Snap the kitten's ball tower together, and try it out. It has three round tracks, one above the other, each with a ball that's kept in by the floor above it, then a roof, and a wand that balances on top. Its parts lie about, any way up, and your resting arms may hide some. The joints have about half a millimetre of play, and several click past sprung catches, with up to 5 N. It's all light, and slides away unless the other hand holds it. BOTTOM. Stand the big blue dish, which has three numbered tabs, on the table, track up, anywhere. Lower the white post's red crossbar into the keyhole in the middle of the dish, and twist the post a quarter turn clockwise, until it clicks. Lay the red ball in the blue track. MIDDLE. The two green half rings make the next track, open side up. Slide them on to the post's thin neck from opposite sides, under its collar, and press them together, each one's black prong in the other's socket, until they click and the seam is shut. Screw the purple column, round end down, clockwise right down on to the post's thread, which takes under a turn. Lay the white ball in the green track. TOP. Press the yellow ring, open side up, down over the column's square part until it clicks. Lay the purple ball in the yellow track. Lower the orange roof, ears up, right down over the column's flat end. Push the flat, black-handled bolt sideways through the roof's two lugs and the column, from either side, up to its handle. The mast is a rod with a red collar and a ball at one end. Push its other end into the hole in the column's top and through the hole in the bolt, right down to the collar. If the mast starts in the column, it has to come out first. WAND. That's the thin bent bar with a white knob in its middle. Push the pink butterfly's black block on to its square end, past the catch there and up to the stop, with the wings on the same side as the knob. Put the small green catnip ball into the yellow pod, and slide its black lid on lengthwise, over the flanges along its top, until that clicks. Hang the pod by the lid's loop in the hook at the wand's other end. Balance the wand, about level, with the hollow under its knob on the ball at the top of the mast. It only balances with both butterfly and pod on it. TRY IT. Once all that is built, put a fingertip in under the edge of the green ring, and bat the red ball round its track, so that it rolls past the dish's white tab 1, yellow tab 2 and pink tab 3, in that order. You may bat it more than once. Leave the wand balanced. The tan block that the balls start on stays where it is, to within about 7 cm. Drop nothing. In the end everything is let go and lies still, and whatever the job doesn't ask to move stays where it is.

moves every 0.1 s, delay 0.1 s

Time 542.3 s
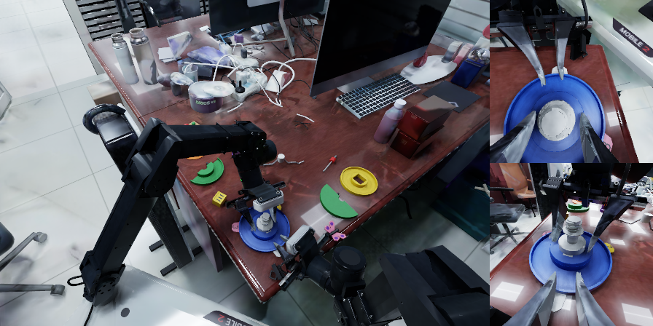C550 R520657324433527569571497570025 L512655334529570435409499459058

R501505498497501500500 L500491504
R500498500500500500500 L499486506
R503498497 L497476508
R506498494 L495470509
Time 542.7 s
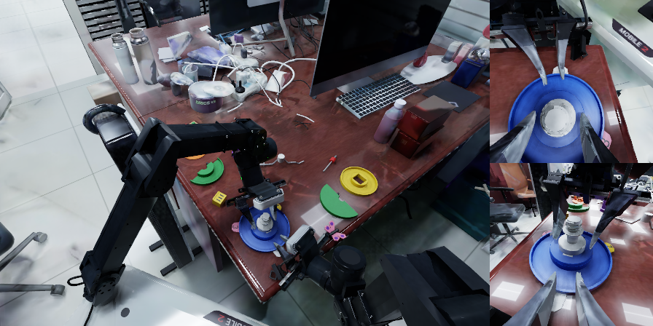C550 R521657323433528569572498570025 L512652335529571436409500459058

R509495490 L487473518501493502500
R512493487 L480480526502487504500
R517482486 L475486534503481505500
R519470487503498501500 L473489536504479506500
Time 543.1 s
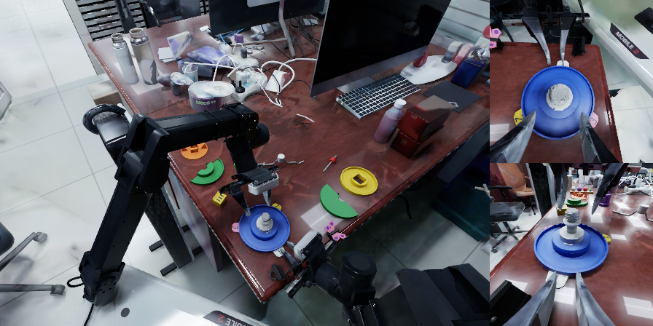C550 R527656318435531569573500568025 L505646344533574441415496447058

R522465488503500500500 L472491540505478506480
R524469489500502500500 L471492542505477505480
R531467491496507499500 L468493546504475505488
R536463493494512498500 L465494549504474505500
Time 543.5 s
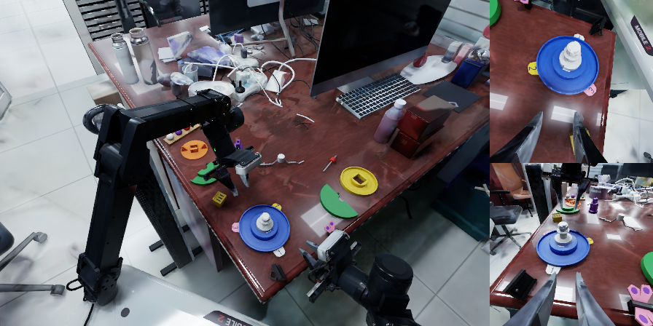C550 R537643314439531573577501564025 L494645359541579455434492425039

R544459495491519497500 L462494553504472505500
R551457496489524497500 L461494555505470505500
R554456498487528496500 L460493557505469505500
R554458499486529496500 L459492559505468504500
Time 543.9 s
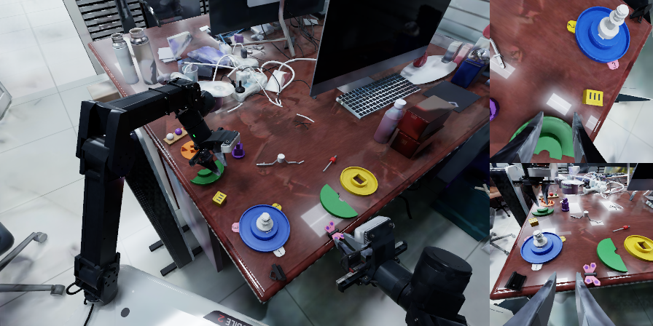C550 R556627313464544582592504538025 L478646379547585475467491406039

R550461500487529496500 L459493559505467503500
R547464500488529496500 L459497558504467503500
R538470501488528497500 L462497557504468502500
R532475501489528497500 L464497555504469501500
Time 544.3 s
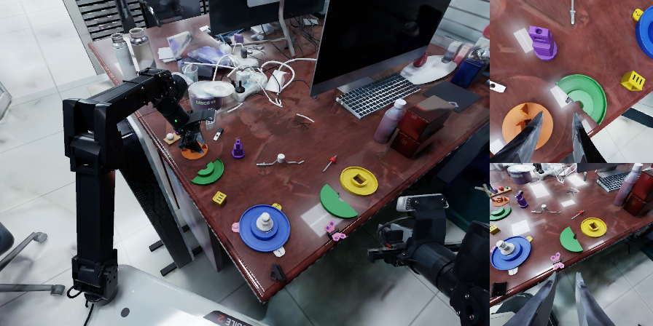C550 R573615312497561579600503502025 L462646400547588499508494400039

R517486504491524507500 L466496551504470500500
R507494506494522517500 L467496549504470499500
R499500511494522524500 L470496546505471499500
R496500516494523525500 L472496544505472499500
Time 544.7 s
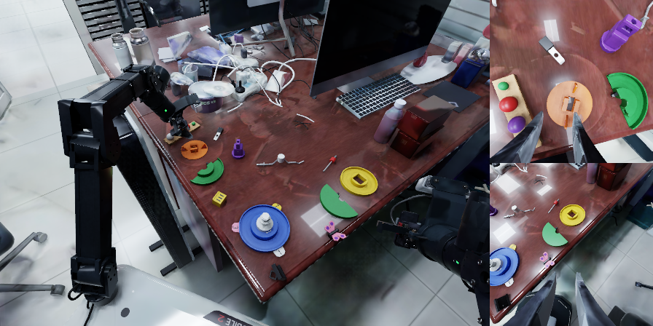C550 R577615313507573568595517472025 L450647417543589518543497410039

R494503521493528527540 L476497541506471498500
R493505523492531528540 L479499539506470497500
R493508527490537528529 L488497526505480498500
R492510530488540528510 L495494514504491498500
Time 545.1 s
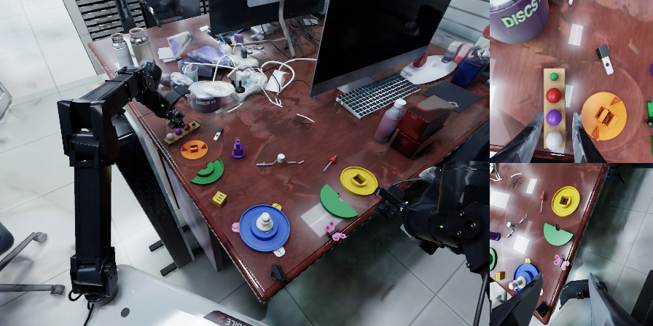C550 R574620321503585553568538437064 L442649429535587534570500429039

R491514533486544526500 L498493506503498499500
R490516533485547524500 L499492505503499499500
R490517533484549519500 L500493504
R491518533484549516500 L499492505503500499500
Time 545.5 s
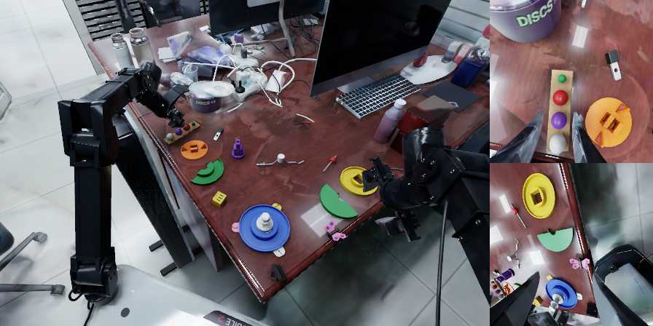C550 R570628332499595531511531406066 L442650429535587534571499430039

R491520531485547512500 L499492505503500499500
R492521528485545508500 L500492505503500499500
R492522525487541504500 L499492504503500499500
R493522522488538502500 L500492504503500499500
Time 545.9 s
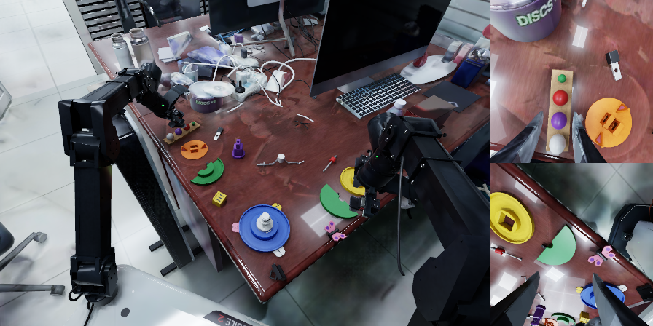C550 R566638343499600509456508410066 L442650429535587534571499430039

R495526518491529500500 L500492505503500499500
R497530515494522499500 L499492505503500499500
R499517510499512499500 L499492504503500499500
R500503507502505499500 L499492504503500499500
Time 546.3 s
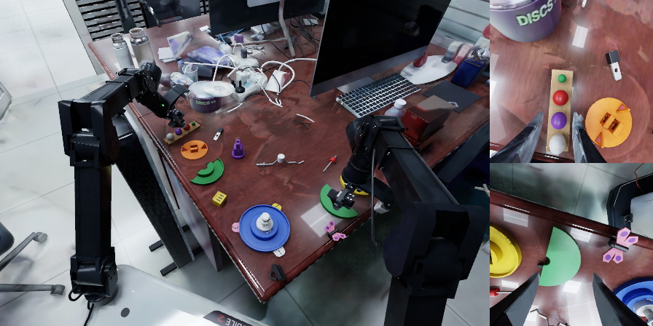C550 R564650346500600496432497426066 L442650429535587534571499430039

R501494506504501499500 L500492505503500499500
R501494505504500499500 L500492505503500499500
R501494506504500499500 L499492504503500499500
R501493506503500499500 L499491505503500499500
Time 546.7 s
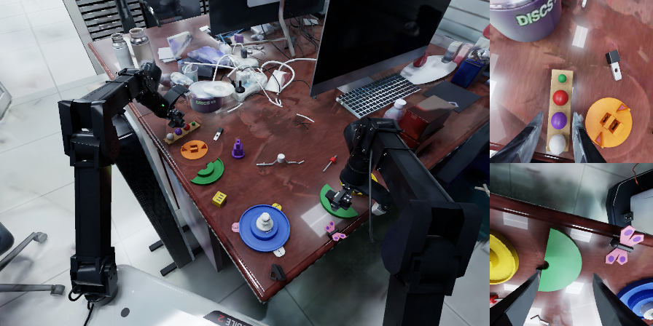C550 R564650347500600497432498427066 L442650429535587534571499430039

R501493505503500499500 L500491505503500499500
R501494505503500499500 L500491504503500499500
R501496504 L500492504
R501496504 L499492504
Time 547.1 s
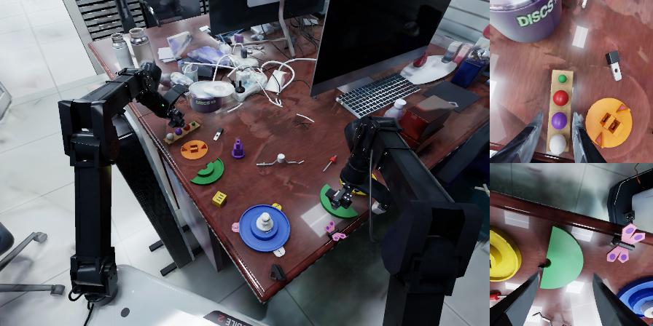C550 R564649347500600498432499427066 L442650430535587535571499430039

R500496504503500499500 L499492504
R500496504503500499500 L500492504
R500496503 L499492504
R500495504 L499492504
R501495504 L499492504
R500496503 L499492504
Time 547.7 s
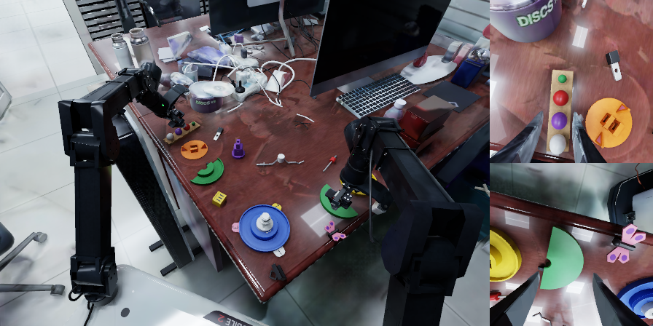C550 R564649347501600498432499427066 L442650430535587535571499430039

R500496502 L500492504
R500496502 L500493504
R500496503 L501493503
R500497503 L501493503
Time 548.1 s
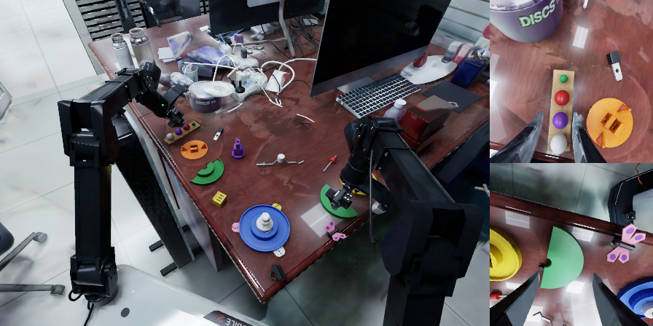C550 R564649347501600498432499427066 L442649430535587535572500430039

R500497502 L501494503
R500497502 L501493503
R500497502 L501493503
R500497503 L501494502
R500497503 L501495502
R500497502 L501495502
R500506502 L504502504
R499513503 L507508506
R499515504 L508512507
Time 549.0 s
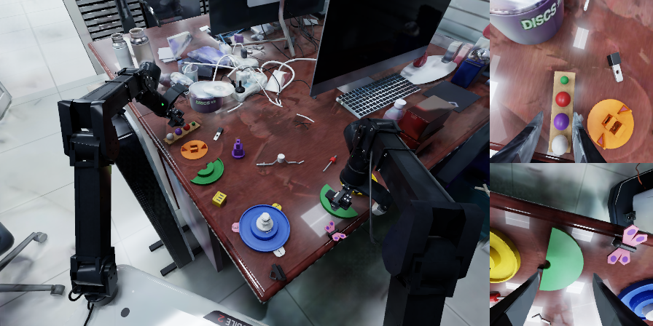C550 R564652347501600498432499427066 L442650431535586537572501430039

R499512504 L507513506
R499510503 L506509505
R499508503 L504506505
R499506504 L503506505
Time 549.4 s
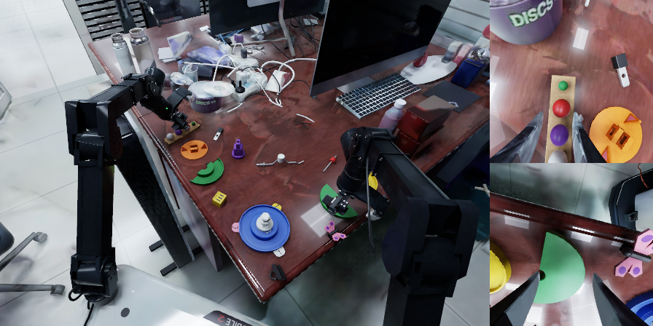C550 R563657347501600498432499427066 L444654432535586536571500430039

R500506504 L504506504
R500506503 L504506504
R499508503 L503506504
R497507501 L501503503
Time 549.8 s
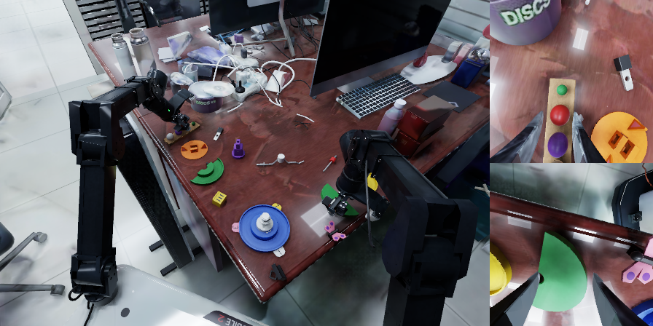C550 R564658348502600500432501427066 L445657433536586536571500430039

R498504501 L500501502
R499500503 L500499502
R498500503 L500499502
R498500502 L500499502
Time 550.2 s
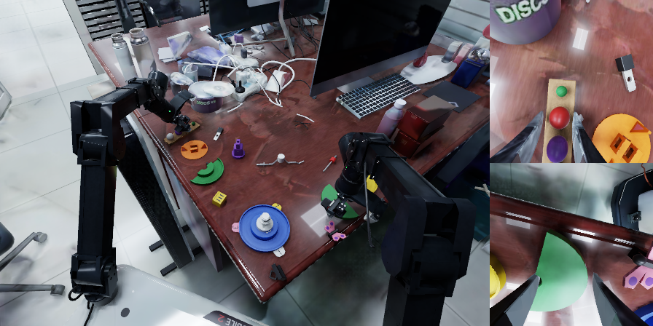C550 R564659347502600499432501427066 L445658433535586536571500430039

R498500502 L500499502
R499500502 L500499502
R499500502
R499500502
R499500502
R499500502
R499500502
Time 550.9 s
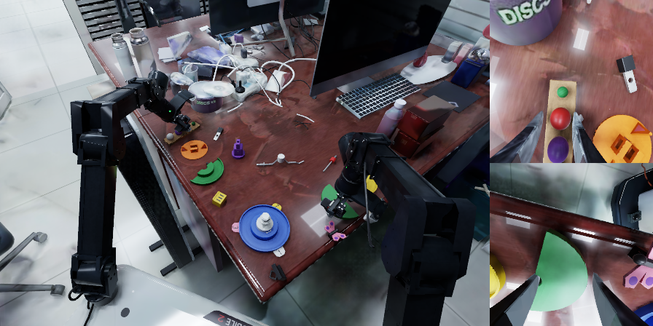C550 R563659348501600500432501427066 L445657434535586537572500430039

hold
R500500501500501500460 L501499500501500500461
R500500501500501500460 L500500500500500500461
R500500501500501500460 L500500500500500500475
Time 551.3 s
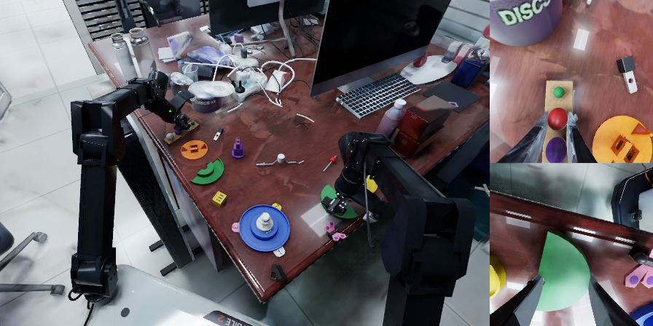C550 R563659348501600500431501427055 L445657434535586537572501430025

R499500501500500500460 L500500499500500500476
R499500501500500500460 L500500499500500500476
hold
hold
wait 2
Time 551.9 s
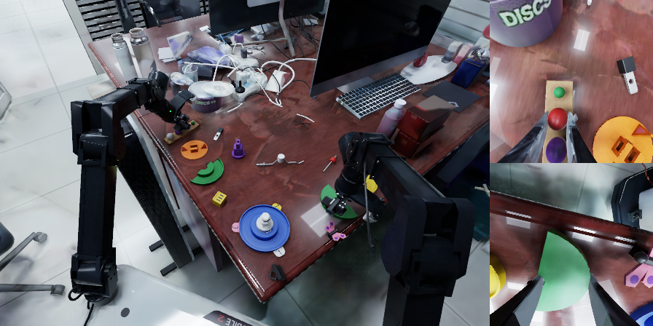C550 R563659348501600500431501427055 L445658434535586537572501430025

hold
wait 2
L501484496
L503468494
L507455489
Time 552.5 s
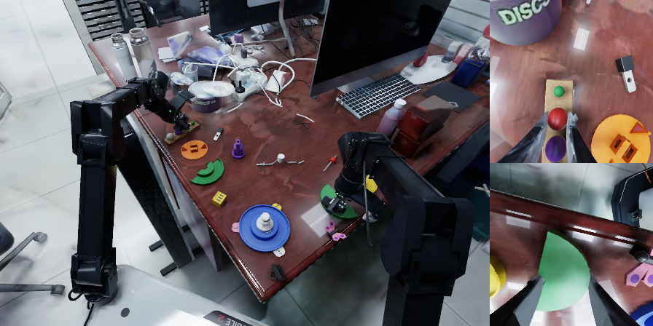C550 R563659348501600500431501427055 L446654433535587536572500430025

L509451486
L513456479500500500490
L515459474498499499490
L519461468495496498490
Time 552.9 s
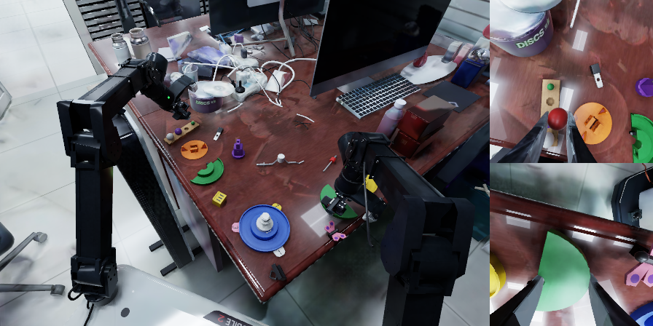C550 R563659348501600500431501427055 L450637426535586536572500430025

L520461464492494497490
L524464458489493497490
L526467453487492498490
L529472446485490499490
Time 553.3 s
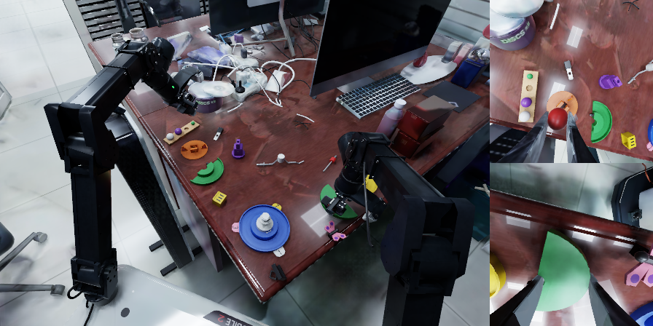C550 R563659348501600500431501427055 L460624411535589528576490436025

L531475443484488499490
L533480439484486500490
L534484438484485502490
L534491436485485504490
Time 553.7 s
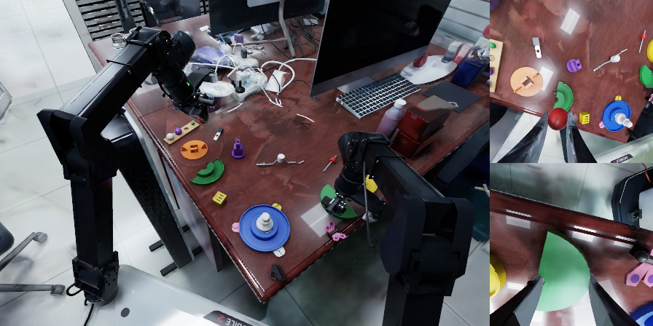C550 R563659348501600500431501427055 L473615388532594515584480450025

L534496436486484506490
L534502437488483507490
L534507438489482507490
L532514441491482508490
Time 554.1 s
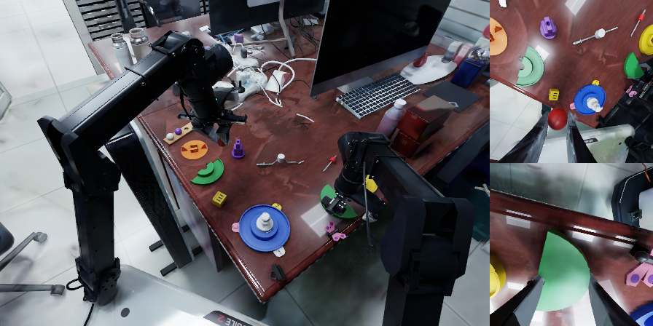C550 R563659348501600500431501427055 L488615363522598505593481469025

L531517444493483509490
L530522449496484508490
L529526453498484508490
L526530460500485507490
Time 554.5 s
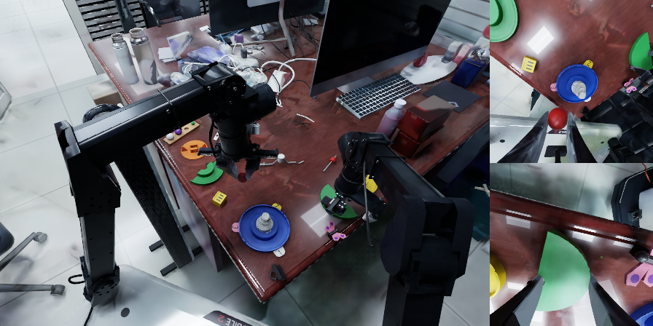C550 R563659348501600500431501427055 L499623341510599500599490486025

L525533464501487506490
L522536470502488506490
L520537474503489505490
L516539481503492503490
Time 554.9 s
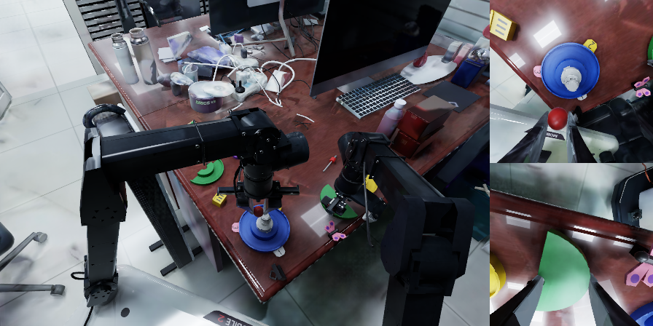C550 R563659348501600500431501427055 L508636327502600502600498499025

L514540485502494502490
L511542491502496501490
L509542494
L505526499
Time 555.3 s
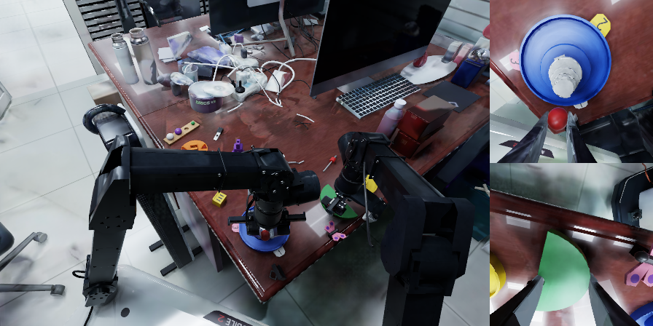C550 R563659348501600500431501427055 L511652322500600503600500504025

L504510502
L502501503
L500501502
L500501502
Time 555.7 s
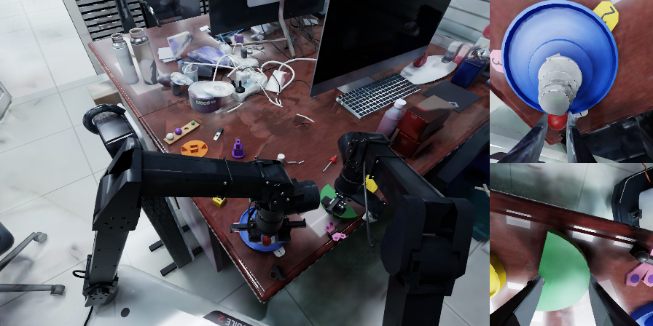C550 R563659348501600500431501427055 L512654322501600504600499504025

L500501502
L499501502
L499501502
L499501502
L499500502
L499500502
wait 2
L500505501
L500509500
L500513500
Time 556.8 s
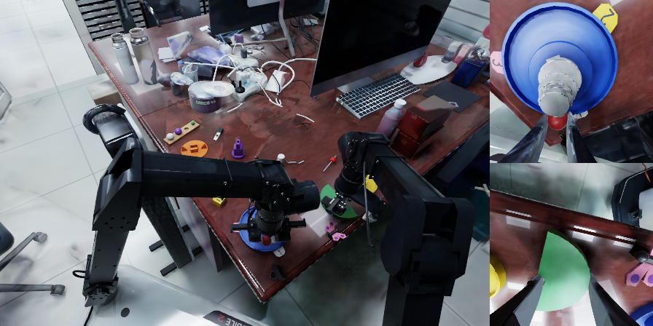C550 R563659348501600500431501427055 L512655322500600505600499504025

L501514500
L501509500
L501505500
L501502500500500500514
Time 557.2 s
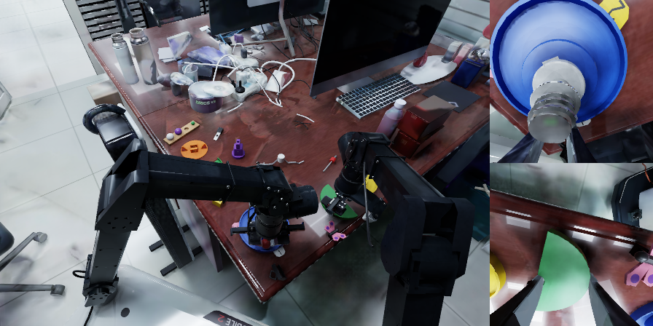C550 R563659348501600500431501427055 L512658322500600505600500505025

L500502500500500500508
L500502500500500500506
hold
hold
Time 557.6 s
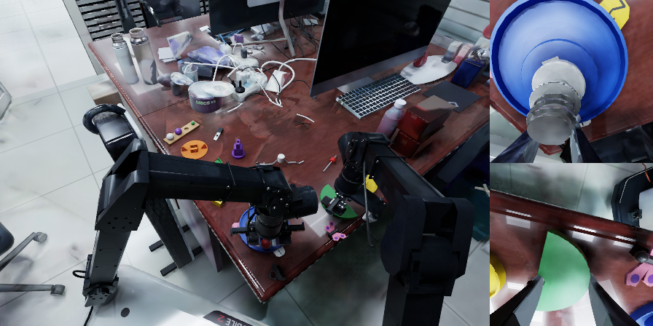C550 R563659348501600500431501427055 L512658322500600505600500505033

hold
L500497500
L500492500
R497484498 L500485499
R492468496 L500479499
R486462494504492501490 L498469501
R482462491509484502490 L497461503
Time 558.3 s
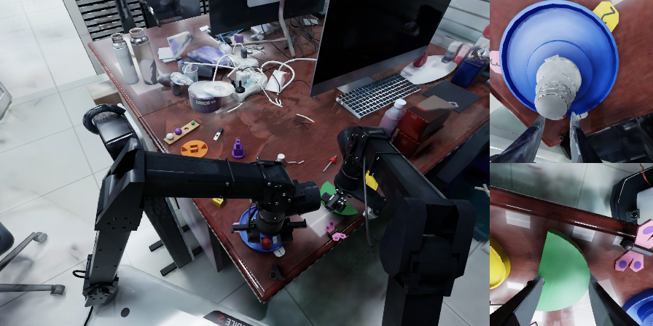C550 R560652347501600501433501426055 L512652322500600504600500504033

R481467492515474503490 L495455509495498495500
R480472495519468503490 L494453513490496490500
R480475498522463500490 L494450519482494480500
R479476499524461498490 L495450521477494473500
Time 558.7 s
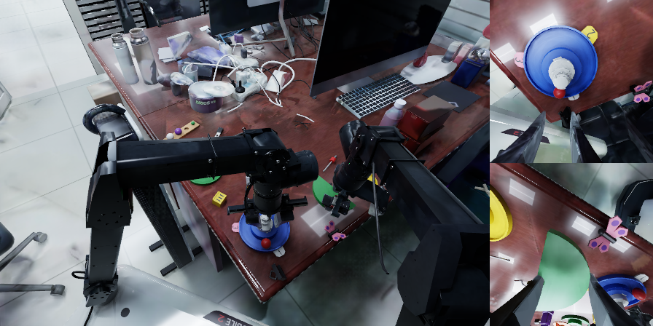C550 R554642343494598519462515409055 L511635327513599494599488511033

R477475498527458496490 L497451523473495468500
R477475499530457494490 L499453523472496466500
R477474500533455491490 L500456521469497468500
R476474500535455488490 L500456520468497471500
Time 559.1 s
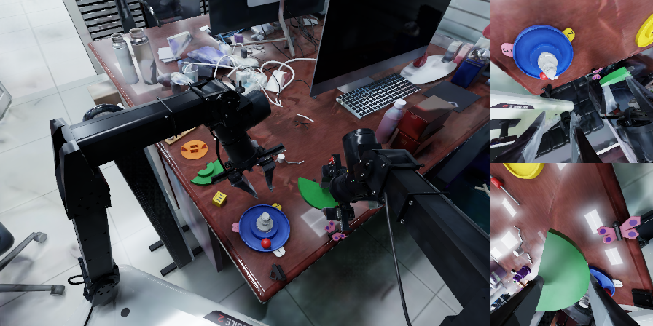C550 R546635340483588543513546412055 L509618339551579466585459532033

R475473500537455484490 L500463515468496475500
R474473500540455482490 L499469511468495479500
R475473500542457479490 L501474507472494481500
R475472500544458477490 L501478505474493483500
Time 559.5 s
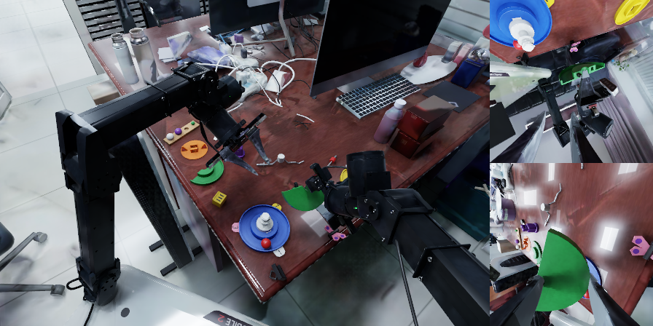C550 R537628337468570565562566459055 L508609346571547448570455556033

R476471500546461474490 L510488497484496488484
R476471499548464474490 L518494490493498493484
R477472498548468473490 L515494490499500495490
R478472498549471473490 L507492495499500496500
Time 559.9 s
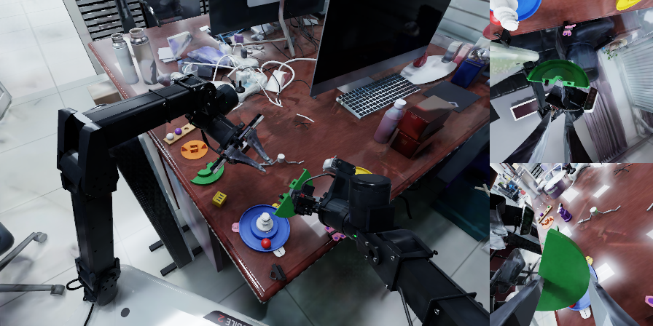C550 R529622335453545576585546525055 L512608343576535445565458564017

R480472497548475473490 L501493499498500497500
R481473496548478473490 L500493499498500497500
R483474496547481475490 L500493499499501497500
R484476496546483476490 L500492499499501496500
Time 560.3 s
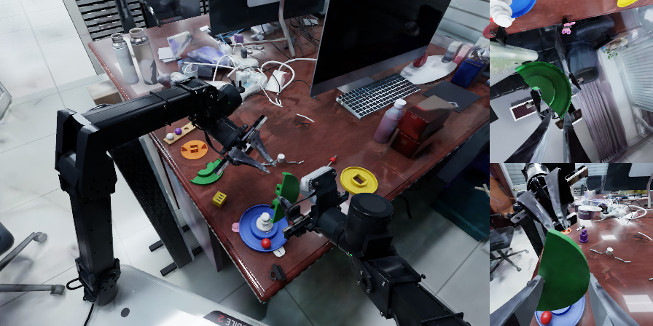C550 R522616333441521578579495561055 L512608343577535446564459564017

R486478496544486478490 L500492498499501497500
R487479495542488479490 L501493498499501497500
R490480495540491481490 L500494499499501497500
R491482495539492482490 L500494499499500497500
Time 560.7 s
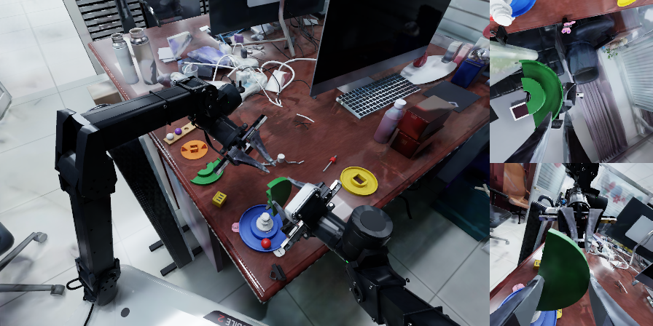C550 R517612332432502573561447559055 L512608343577535446564458564017

R493484496538494483490 L501494499499500497500
R495486496537495484490 L501494499499500497500
R498488497526497490490 L500493499499501497500
R500490497514499496490 L500493499499501497500
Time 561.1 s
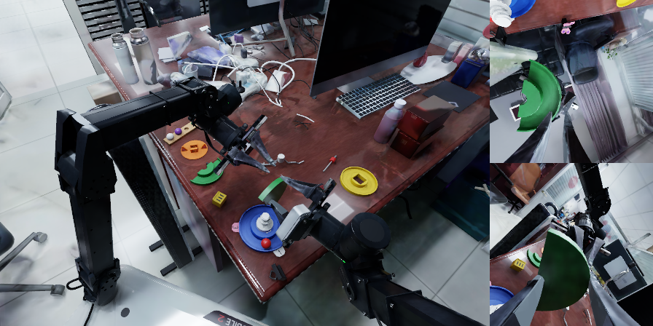C550 R514610331425490566544418537055 L512608343577534446564458564017

R501492498507500499490 L500493499499501497500
R501494498504500500490 L500494499499501497500
R501494499503500500490 L500494499499501497500
R501495499503500500490 L501494499498500497500
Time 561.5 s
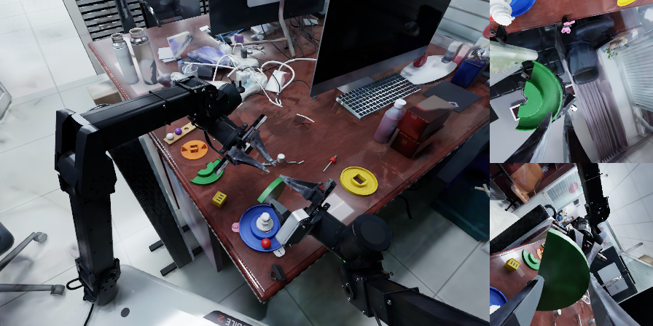C550 R514609331425488565543417535055 L512608343577535446564458564017

R501495499503500500490 L501495499498500497500
R501494499503500500490 L501495499499501497500
R501494499503500500490 L500493499499501497500
R501494499503501500490 L500493499499501497500
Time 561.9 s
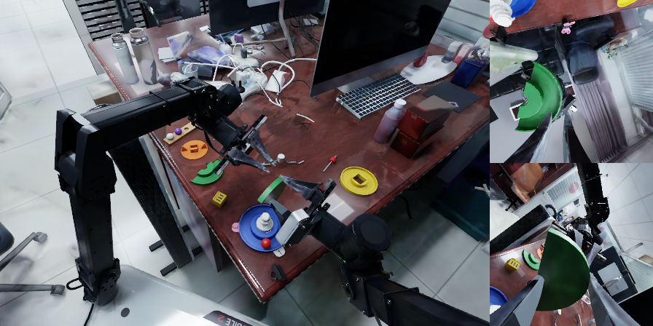C550 R514610331425489565543417535055 L512608343577535446564458564017

R501494499503501501490 L500494499499501497500
R501494499503500501490 L501494499499501497500
R501494499503500501490 L501494499499500497500
R501494499503500501490 L501495499498500497500
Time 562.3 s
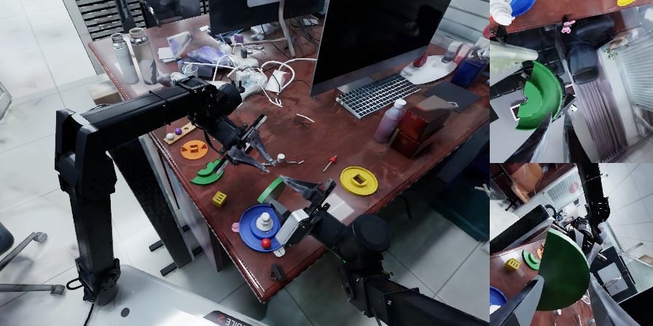C550 R514609331425488565543417535055 L512608343577535446564458564017

R501494499503500500490 L500495500498500497500
R501494499503500500490 L500493499499501497500
R501495499 L500493498499501497500
R502494499503500501490 L500493499499501497500
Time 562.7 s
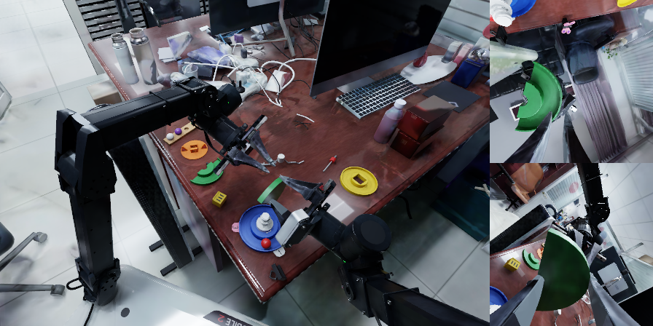C550 R514610331425489565543417535055 L512608343577535446564459564017

R501494499503500501490 L500494499499501497500
R501494499503500501490 L501494499499501497500
R501494499503500500490 L501494499499501497500
R501494499503500500490 L501494499499500497500
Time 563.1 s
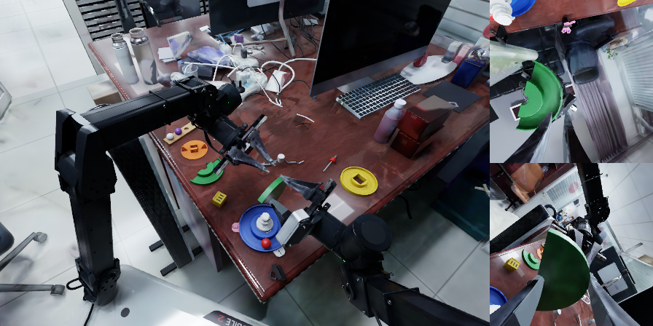C550 R514609331425488565543417535055 L512608343577535446564458564017

R501495499503500500490 L500495499499500497500
R501494499503501501490 L500495500499500497500
R501494499503501501490 L500493499499501497500
R501494499503500501490 L500493499499501497500
